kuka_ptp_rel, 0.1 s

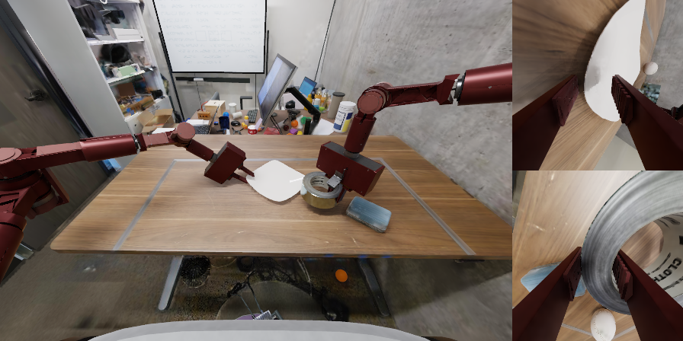R joints 39 72 -40 -87 131 72 -76, 449 -255 89, -1 -1 -100, 82 57 -2, 29. L joints -6 65 13 -78 -136 43 -36, 605 37 31, 7 -76 -64, 5 -64 77, 36. Base. Camera 58 1 513, 77 0 -63, 0 -100 -1

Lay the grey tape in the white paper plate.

R: PTP_REL {A1 0.45, A2 1.10, A3 0.98, A4 2.25, A5 1.05, A6 2.00, A7 -0.53}
R: GRIP(13.8)
L: GRIP(35.8)
